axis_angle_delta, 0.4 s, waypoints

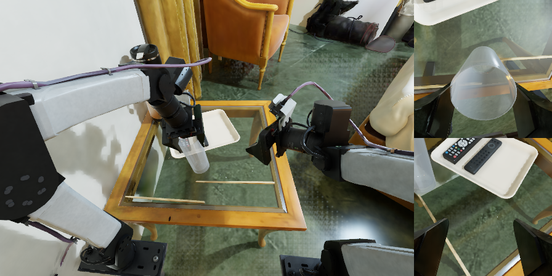R 309 -93 144, 55 78 -30, 82 -57 2, 86. L 280 105 144, 29 -21 -93, 11 -96 26, 68. Camera -88 -2 567, 68 11 -73, 10 -99 -5

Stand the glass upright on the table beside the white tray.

right position: -0.4 0.1 -0.8; rotation: 0.00 0.43 0.90 2.6; gripper: 8.7
left position: -0.9 4.5 -2.1; rotation: 0.82 -0.56 0.03 19.3; gripper: 4.8
